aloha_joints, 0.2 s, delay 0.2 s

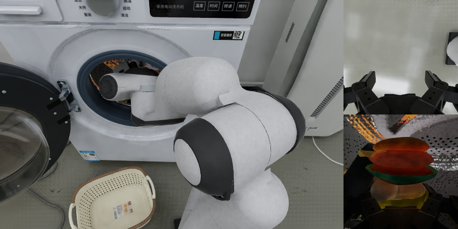R joints -32 -12 -40 -138 -78 140 18, 88 -817 319, -36 -66 -66, -87 -1 49, 71. L joints 1 -41 -1 -153 -1 110 45, 322 250 323, -3 -1 -100, -100 -1 3, 85. Camera 107 -134 953, -11 -62 -78, -98 18 0
[0.019, -0.720, -0.015, -2.665, -0.013, 1.917, 0.791, 1.00, -0.566, -0.213, -0.703, -2.403, -1.369, 2.440, 0.313, 0.83]

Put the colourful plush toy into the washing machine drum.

[0.019, -0.720, -0.015, -2.665, -0.013, 1.917, 0.791, 1.00, -0.565, -0.210, -0.703, -2.402, -1.365, 2.441, 0.310, 1.00]
